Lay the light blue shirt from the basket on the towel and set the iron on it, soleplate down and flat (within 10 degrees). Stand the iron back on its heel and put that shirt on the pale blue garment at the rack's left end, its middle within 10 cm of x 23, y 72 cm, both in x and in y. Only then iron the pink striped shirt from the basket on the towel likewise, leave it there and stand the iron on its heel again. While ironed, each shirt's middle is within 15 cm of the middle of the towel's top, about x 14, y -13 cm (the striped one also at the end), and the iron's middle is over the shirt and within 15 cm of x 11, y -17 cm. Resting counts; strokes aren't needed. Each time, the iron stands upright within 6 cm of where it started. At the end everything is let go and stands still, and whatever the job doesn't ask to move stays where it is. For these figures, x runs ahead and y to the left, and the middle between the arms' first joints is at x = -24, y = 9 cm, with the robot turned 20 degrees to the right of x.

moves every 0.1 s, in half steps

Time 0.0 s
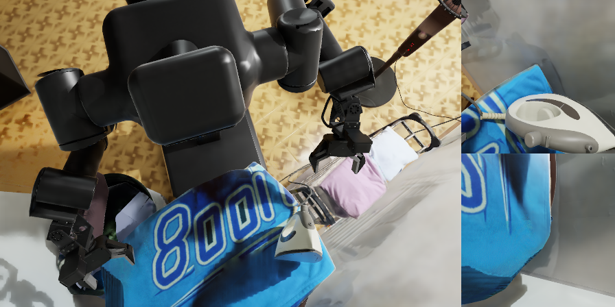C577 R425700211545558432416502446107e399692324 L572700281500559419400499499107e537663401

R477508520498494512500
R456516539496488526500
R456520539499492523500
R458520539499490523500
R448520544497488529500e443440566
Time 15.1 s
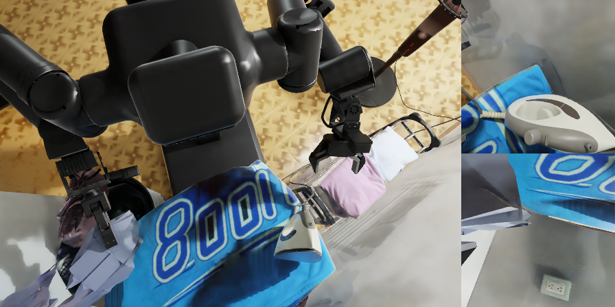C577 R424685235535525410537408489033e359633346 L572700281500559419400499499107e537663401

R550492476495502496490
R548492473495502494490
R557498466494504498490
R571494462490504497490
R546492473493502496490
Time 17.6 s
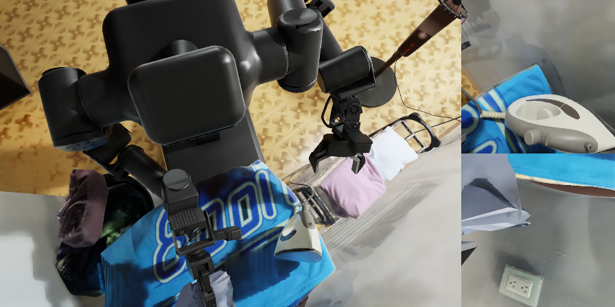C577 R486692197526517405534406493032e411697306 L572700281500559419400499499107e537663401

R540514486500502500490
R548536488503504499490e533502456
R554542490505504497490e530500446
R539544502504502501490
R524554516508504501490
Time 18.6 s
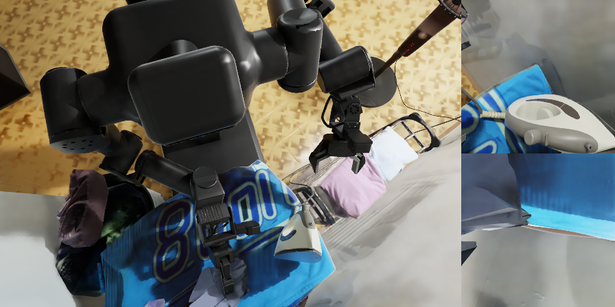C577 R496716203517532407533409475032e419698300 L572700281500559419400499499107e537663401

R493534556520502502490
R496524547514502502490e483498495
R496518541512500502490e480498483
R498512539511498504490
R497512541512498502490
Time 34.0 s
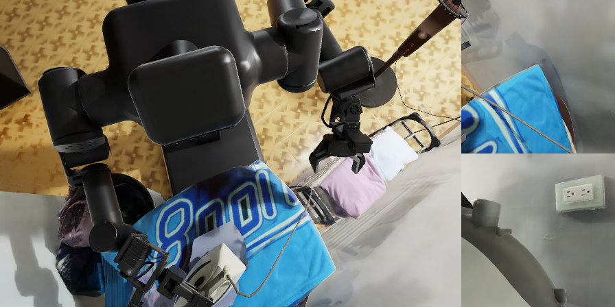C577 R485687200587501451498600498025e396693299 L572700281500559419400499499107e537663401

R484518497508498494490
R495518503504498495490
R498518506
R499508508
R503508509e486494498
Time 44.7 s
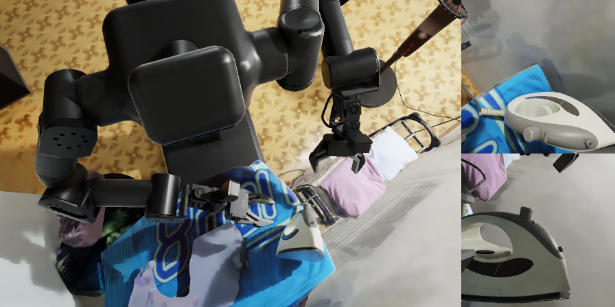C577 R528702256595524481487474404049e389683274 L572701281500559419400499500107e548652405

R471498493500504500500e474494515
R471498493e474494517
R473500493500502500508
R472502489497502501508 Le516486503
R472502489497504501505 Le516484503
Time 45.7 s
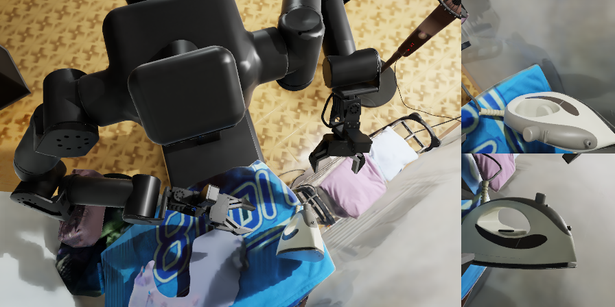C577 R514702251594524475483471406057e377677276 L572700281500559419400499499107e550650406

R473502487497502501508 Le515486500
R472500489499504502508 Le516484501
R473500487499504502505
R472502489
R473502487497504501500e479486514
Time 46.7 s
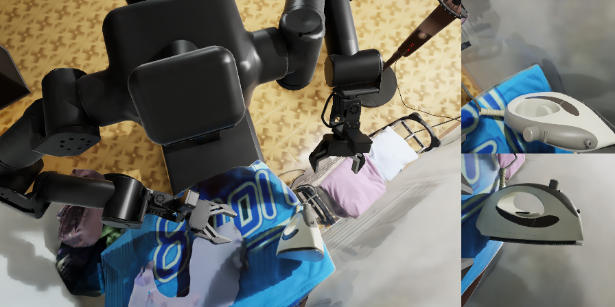C577 R500701245592525470479467408069e367668279 L572700281500559419400499500107e553647406

R471504486499504502505
R471504486
R472500489497502501500
R471502486
R471504486499504502500 Le515486500
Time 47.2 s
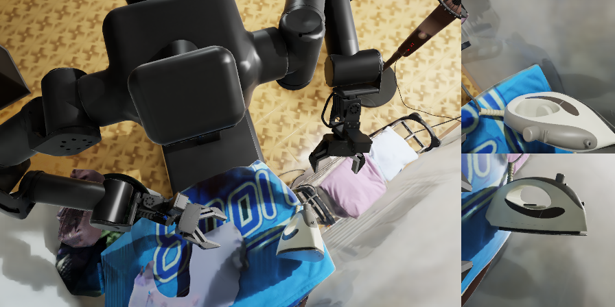C577 R493701241591525468477466409071e362662279 L572700281500559419400499499107e553646406

R471504486 Le515486500
R474502490497504501508 L494504500501504498500
R473504487497504501508 L490502499499504497500
R472502489499502502505 L484504499498506499500
R469504486499504502500 L482504498496506499500
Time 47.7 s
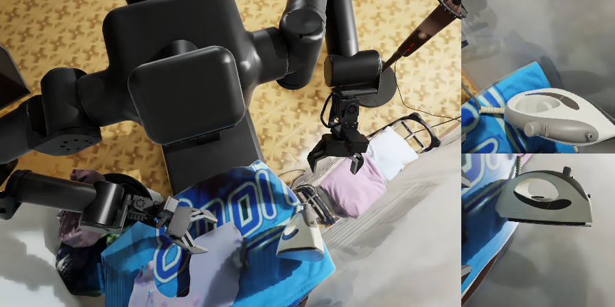C577 R487701239590525465475464410079e359656279 L571701281499558418400502503107e554644406

R471502486 L484504499496506499500
R470504488499504502500 L483504501498506499500e515482500
R471502486 L485504500498506499500e517480499
R472504489497502501500 L483506501499506497500
R471504486497504503508 L483506501499506497500
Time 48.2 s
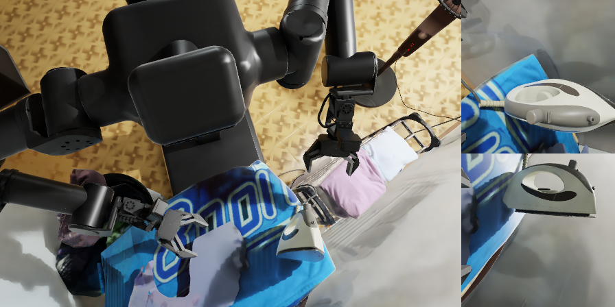C577 R480701235589526462473462412080e356650279 L567701281496556417400504508107e556642406

R471504486499504504508 L484504499498506499500
R473500487499502502506 L484504499498506499500
R473502487497502501500 L484504499498506499500
R471504486 L484504499498508499500
R470504488499504502500 L484504499496506499500
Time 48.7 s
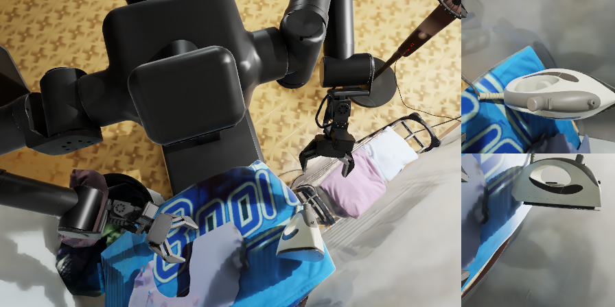C577 R473701232588526460472460413087e354644279 L564702280492554416401506513107e557641406

R471504486 L483504501496506499500
R472502489497504501500 L483504501498506499500e518484497
R471502486497504501507 L485504501499506497500e523484495
R472504489499502502507 L483506501499506497500
R470504488499502502505 L483506501498506499500
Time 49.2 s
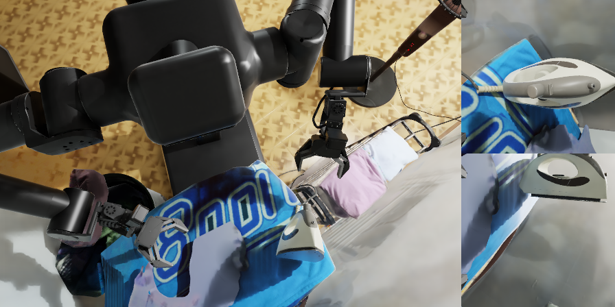C577 R466701229586526457470459414093e352639278 L560703280489552416402509518107e559639406

R470502488497504501500 L484504499498506499500
R470504488 L484504499498506499500
R472504489499502502500 L484502499496506499500
R470506488499504504500 L483504501496506499500
R471504491 L483504501498506499500
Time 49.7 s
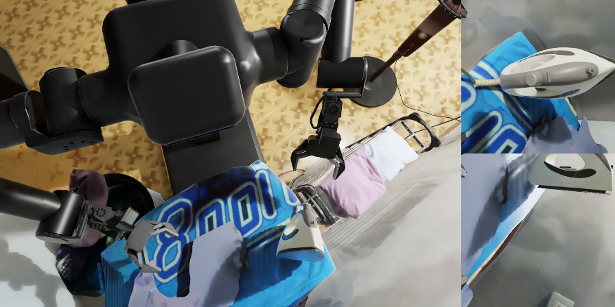C577 R459701226585526454468456416094e352634278 L557703280486551415403512523107e560639405

R470506495499502502509 L483504501498506499500
R468506494499504502509 L484502499499506497500
R468508496499504504506 L483504501498506499500e519492493
R470508497499504504500 L484502499498506499500
R470508497 L483506501499508497500
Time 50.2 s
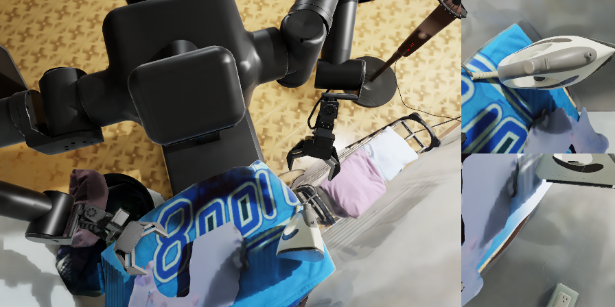C577 R452701225583526451466454418103e351629278 L554704279483550415405515528107e563639404

R470506497499504504500 L484504499497506497500
R468506494499504504500 L483504501498506499500
R470506497499502504500 L485502500498506499500
R468510500499504504500 L484500499496506499500
R470510503499504504500 L484502499496506499500
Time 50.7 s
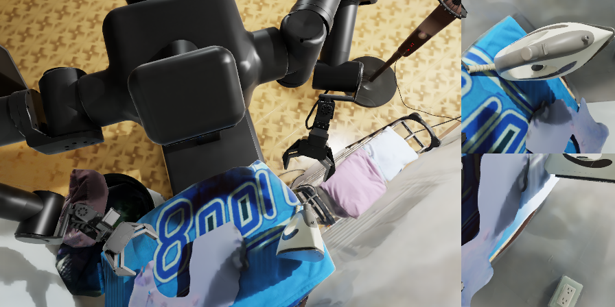C577 R444702223581527448465452420103e351625278 L550705279479548415407518533107e564639403

R469510505499504504500 L484502499496506499500
R467508504499504504500 L484502497496506499500
R469510505498504506500 L484502497498506499500
R469510505498504506500 L484500497498506499500
R469510505 L484500499496506499500
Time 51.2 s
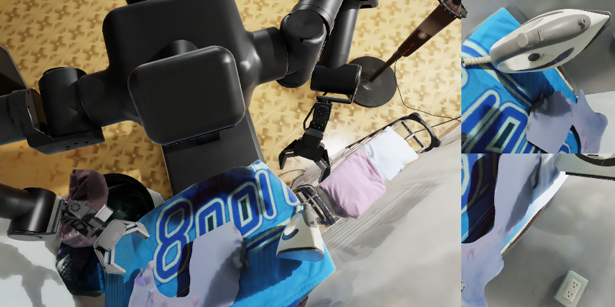C577 R437703224578529444464449422103e351621277 L547705279476547415410520537107e566640402

R469508505501504504500 L484502499496506499500
R469510505498504506500e506480489 L484502497498506499500
R471510512498504506500 L484500497496506499500
R472514514500504506500 L482500496496506499500
R472512514500502506500 L482502496498506499500
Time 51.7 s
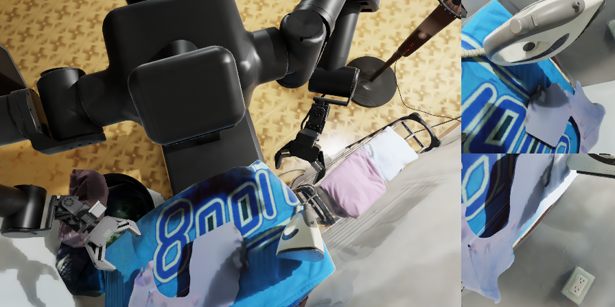C577 R430705225575531441463445425103e352617276 L543706278472546416412523542107e568641401

R473510512501504504500 L482502496497506497500
R471510512499504504500 L482502496497506497500
R470510514498504506500 L480500496498506499500
R471512512500504506500 L483500495498506499500
R472512514500504506500 L481500494498506499500
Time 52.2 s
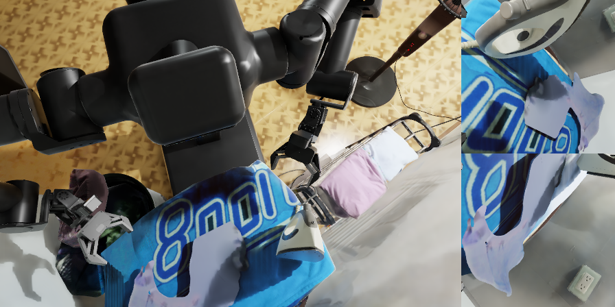C577 R423707228571533438463442427103e352614275 L539707277469545417415526546107e571642399

R472512514498504506500 L479500493498506499500
R474512517500504506500 L477500493498506499500
R474512517500504506500 L478498491496506499500
R474512517500504506500 L478498491496506499500
R474512517500504506500 L477500493498506499500
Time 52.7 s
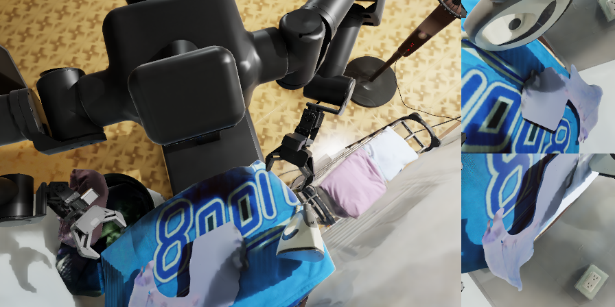C577 R416709231567535435463439430103e352613275 L535708276466545418418529550107e573645396

R473510519498504506500 L477500493498506499500
R476510517498504506500 L478498491498506499500
R476512517500504506500 L478498489498506499500
R476512517500504506500 L478496489
R473512519500504506500 L478496489500504500500
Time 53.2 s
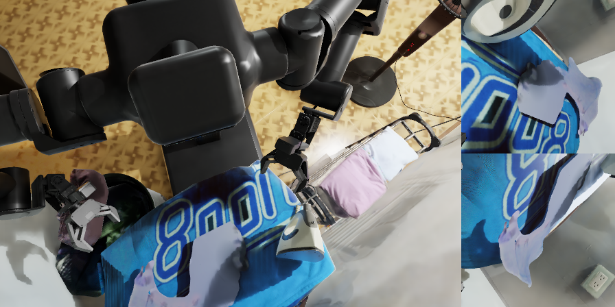C577 R410711235563537431463436432103e353612275 L531709273463546419421530553107e576648393

R473512519501504504500 L478496489500506500500
R474512517498504506500 L477496486
R474512517498504506500 L478498489500504500500
R473512519500504506500 L479496487500504500500
R474512517500504506500 L479494487500506500500
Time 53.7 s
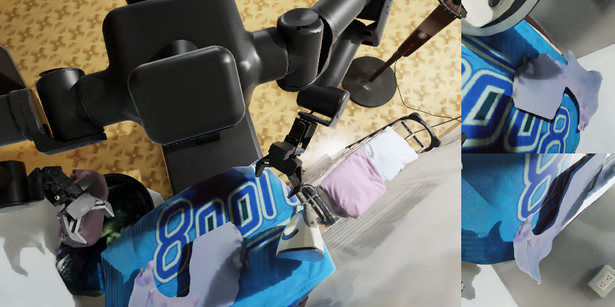C577 R404713239559538428464433435103e352612276 L526709271461547421423530556107e579652389

R474510517500504506500 L479496487
R474510517500504506500 L478496489
R473512519500504506500 L478496489499504502500
R473512519498504506500 L479496487
R473512519498504506500 L479496487500504500500
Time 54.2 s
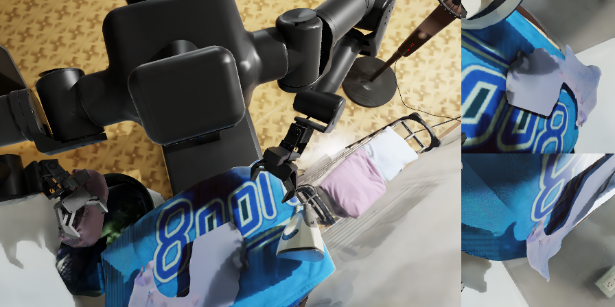C577 R398714242554539426465430438103e352612276 L522710268459548422424530558107e580656385

R475514519500504506500 L479496487
R476512517500504506500 L479496487500504500500
R476512517 L479496487
R475514519501502504500 L480494485500504500500
R477514520500504506500 L479496487
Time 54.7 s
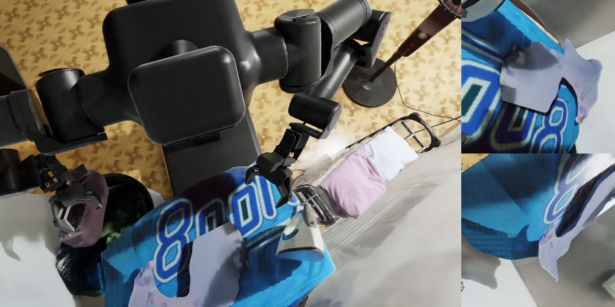C577 R391717246550541424467428439103e352613276 L518710264458550424426530561107e580662380

R477514520500504506500 L481496486500504500500
R478514522500504506500 L479496487
R476514522498504506500 L480494485
R478514522501504504500 L479496487499504502500
R477516520500504506500 L478496489
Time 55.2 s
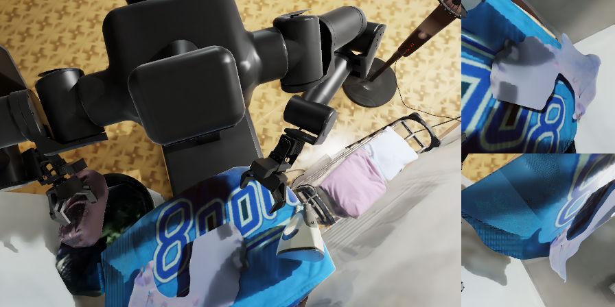C577 R386720250545542421468425442103e351615277 L514710261456551426428530563107e579667376

R477514520500504506500 L483498488500502500500
R481516521501502504500 L481500488502502501500
R480516523500502506500 L481498486503504499500
R480518523500504506500 L480496485
R480518523501504504500 L480494485
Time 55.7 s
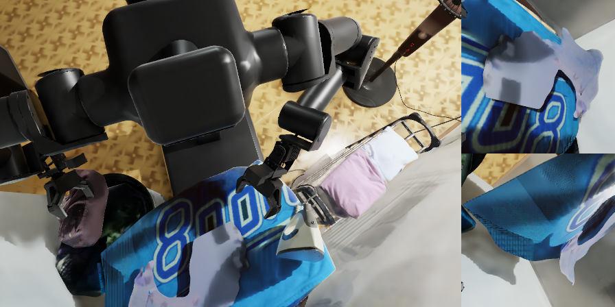C577 R381723255541543420470423443103e351618279 L510711258456553428430530565107e577673370

R480518523500502506500 L481498488500502500500
R480516523500502506500 L481500488501504498500
R482516524501502504500 L481500486
R483516522501502504500 L483500486501502498500
R483518522500504506500 L483502488
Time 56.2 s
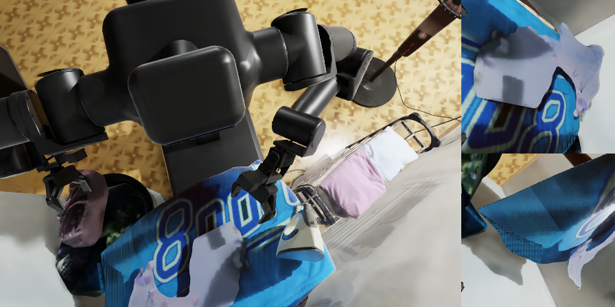C577 R376726259537544419473421445103e350621280 L507711254456555429431530566107e575678364

R484520524502502507500 L481498486501504498500
R486520525503502505500 L481502488
R484518524501502504500 L484500484501502498500
R484520524500502506500 L483502486503502497500
R484520524502502507500 L481500486
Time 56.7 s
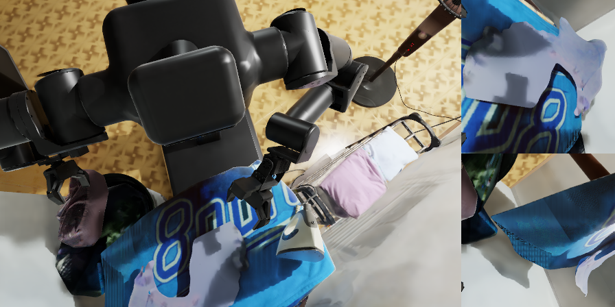C577 R373731264534546418476420445103e349625283 L503712251456558431433531568107e573683357

R486518525503502505500 L481500486501502498500
R484518524501502504500 L483504488
R486520525501502504500 L483502486501502496500
R488522525502502507500 L483504486
R490520526502502507500 L482500484499504496500
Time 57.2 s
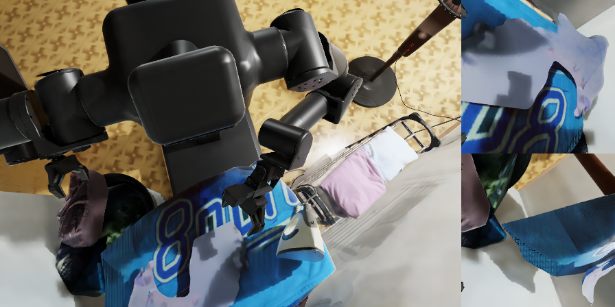C577 R369735269530548418480419445103e349629285 L500713247458560432435532569107e570687350

R490520524 L483504486
R488522525501502504500 L483502486501502496500
R488520525501502504500 L483504486503502497500
R490520526503502505500 L482502484501502496500
R488520524502502507500 L486504485501502496500
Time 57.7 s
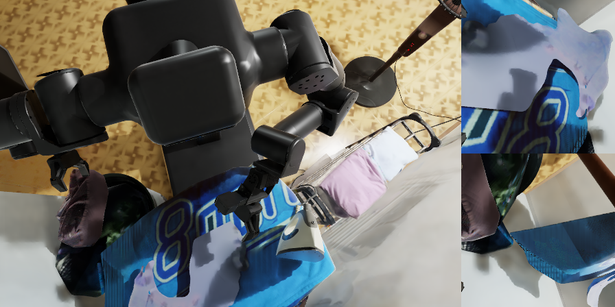C577 R367740274527549417482418445103e348634288 L496714243459563434437533571107e568689341

R488520525503502505500 L483502486501504496500
R490520526503502505500 L486504485499502496500
R488520525 L483504486499502496500
R490520526501502504500 L483506486502502494500
R490522526502502507500 L483504486
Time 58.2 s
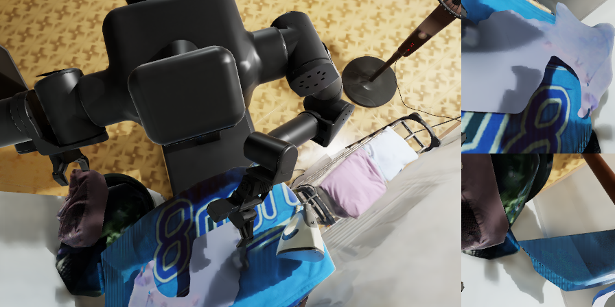C577 R364745280524551417485418445103e349638291 L493715239461566435440535572107e565690333

R490522526503502505500 L484502484501502496500
R488520525503500505500 L485506487502502494500
R490520526501500504500 L484502484
R490520526500502506500 L483504486501502496500
R490520526502502507500 L485506487504502495500
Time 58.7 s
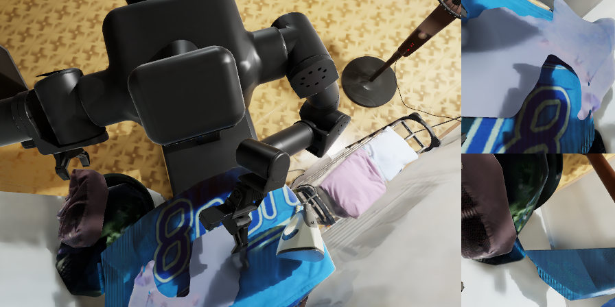C577 R362750285521552417489417445103e349643295 L490716235464569437442536573107e562691325

R490520526 L483504486
R488520525503502505500 L486504485501502496500
R490520526503502505500 L485506487502502494500
R490520526501502504500 L484504484500502494500
R490520526500502506500 L483504486501504496500
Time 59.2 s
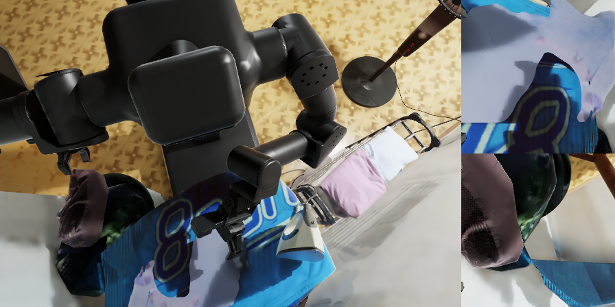C577 R359754290517554417492417445103e350647299 L487716231466571439444537574107e558690317

R490520526502500507500 L485506487501504496500
R490520526 L488506486502502494500e481502481
R488520525503502505500e503512530 L485506487e476502482
R490520526503502505500e502510534 L480508490503502497500
R488518525500502506500 L485508487502502494500
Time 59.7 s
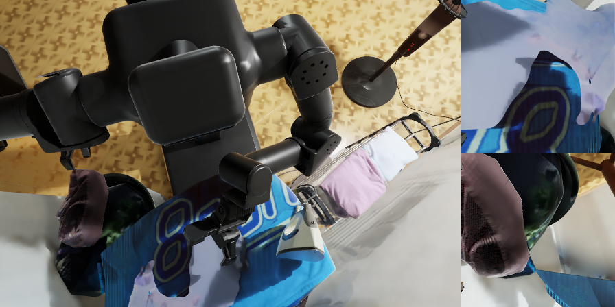C577 R357759295515555418496417444103e351651304 L484717227468574440446538575107e554690311

R488518525500502506500 L483506486
R490518524501502504500 L485506487501502496500
R488520524503502505500 L485508487502502494500
R488518524503502505500 L485506487502502494500
R495512517e504504527 L489504494
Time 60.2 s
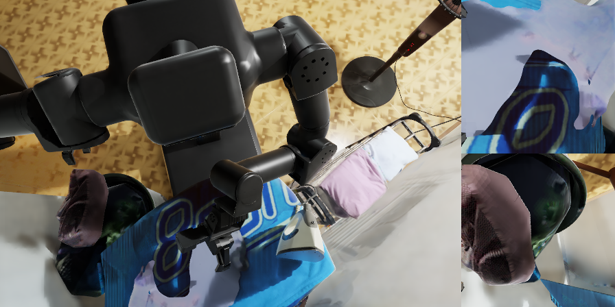C577 R354764300512556418498418443103e353655309 L481718224471576441449540576107e551688305

R495510515501502503500e504504528 L491504495501502498500
R488510517501504504500 L489508494503502497500
R490514520501502504500 L488508492
R493514517 L488506492501504498500
R494512513499500504500 L491506495
